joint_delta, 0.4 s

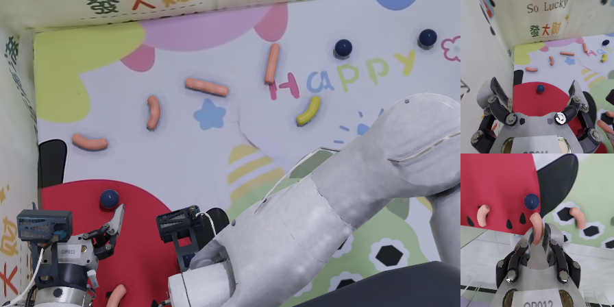R joints 6 -97 -31 -111 120 53 -41, 225 81 74, 22 7 -97, 14 -99 -4, 17. L joints 136 -76 -92 -135 79 -1 -15, 356 248 183, 95 -14 -26, -15 -99 -2, 126. Camera 116 50 1042, 31 -5 -95, -15 -99 0

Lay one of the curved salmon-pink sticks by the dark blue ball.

R503482496501529507477485
